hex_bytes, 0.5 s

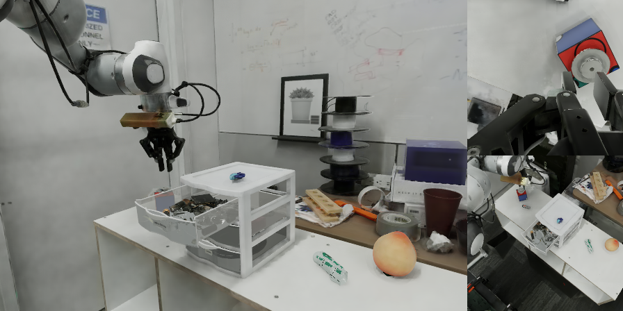R -209 192 844, 2 99 11, -97 -1 24, 23. Camera 339, -1 19 98, 100 4 0

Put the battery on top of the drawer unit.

D9654651274F8BC51BB8A
